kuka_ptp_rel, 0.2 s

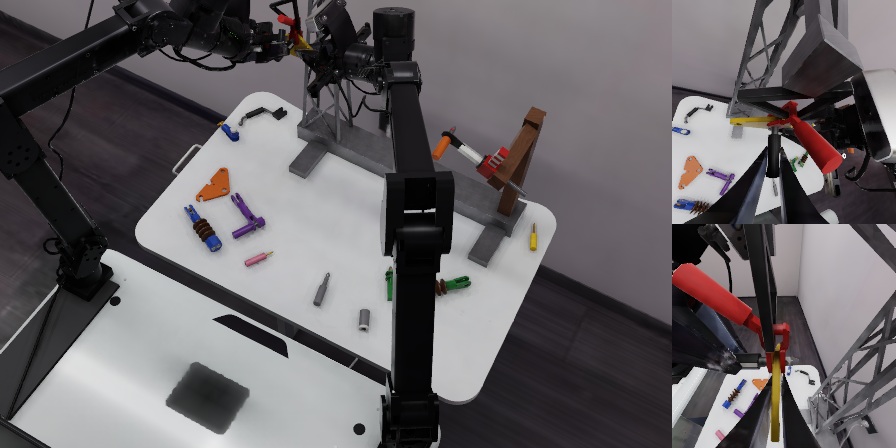R joints 32 122 115 -20 -51 -23, 419 106 354, 6 96 -28, 100 -6 0, 6. L joints -24 80 87 -42 4 -34, 379 125 382, 69 -39 -61, -6 -87 50, 14. Camera -399 -397 1233, 51 27 -82, 48 -88 0

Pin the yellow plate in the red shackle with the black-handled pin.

R: GRIP(0.0)
L: PTP_REL {A1 0.29, A2 1.14, A3 1.03, A4 0.09, A5 0.22, A6 0.16}
L: GRIP(0.0)
